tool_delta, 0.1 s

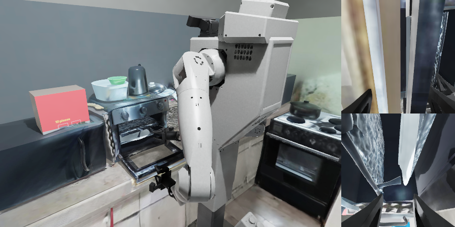R -103 579 1183, -95 10 28, 8 99 -6, 37. L -81 710 981, -64 -8 77, 6 -100 -6, 68. Camera 708, 0 34 94, 100 0 0

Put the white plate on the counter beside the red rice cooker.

R507507514496510500499 L501498498500500501499
